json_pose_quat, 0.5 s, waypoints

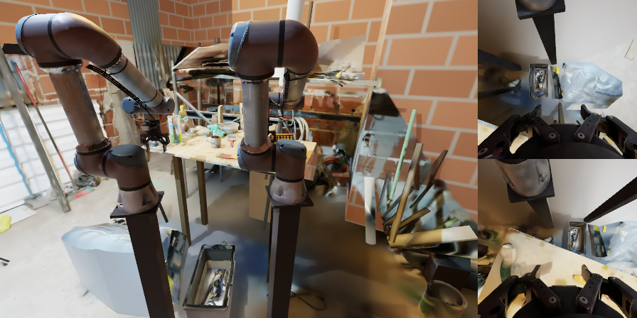R 303 -243 1017, 0 0 -100, 17 99 0, 87. L 377 311 1002, 0 0 -100, 19 98 0, 87. Camera -806 -23 1443, 92 -9 -39, -10 -100 -1
{"right": {"position": [0.303, -0.243, 1.017], "rotation": [0.001, -0.085, -0.996, 0.000], "gripper": 0.087}, "left": {"position": [0.377, 0.311, 1.002], "rotation": [0.001, 0.096, 0.995, 0.001], "gripper": 0.087}}

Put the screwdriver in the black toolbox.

{"right": {"position": [0.309, -0.431, 0.984], "rotation": [0.002, -0.085, -0.996, 0.000], "gripper": 0.088}}
